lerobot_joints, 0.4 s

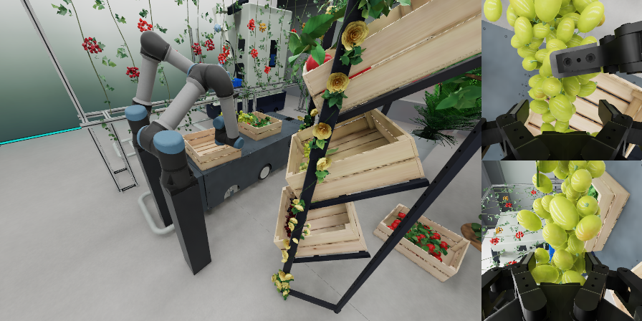R joints -169 -36 112 -248 -71 91, 630 88 386, 86 49 -15, -16 -1 -99, 62. L joints -201 -66 100 -129 -92 49, 621 140 386, 6 -6 -100, -94 -34 -4, 85. Camera -205 -935 835, 55 62 -55, 75 -66 1
{"right_j1.pos": -169.4, "right_j2.pos": -35.6, "right_j3.pos": 112.3, "right_j4.pos": -248.0, "right_j5.pos": -71.0, "right_j6.pos": 91.2, "right_grip.pos": 73, "left_j1.pos": -201.4, "left_j2.pos": -65.8, "left_j3.pos": 100.0, "left_j4.pos": -128.6, "left_j5.pos": -91.8, "left_j6.pos": 48.8, "left_grip.pos": 100}

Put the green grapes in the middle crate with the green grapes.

{"right_j1.pos": -169.4, "right_j2.pos": -35.6, "right_j3.pos": 112.3, "right_j4.pos": -248.0, "right_j5.pos": -71.0, "right_j6.pos": 91.2, "right_grip.pos": 28, "left_j1.pos": -200.8, "left_j2.pos": -70.7, "left_j3.pos": 96.4, "left_j4.pos": -120.2, "left_j5.pos": -91.8, "left_j6.pos": 49.3, "left_grip.pos": 100}
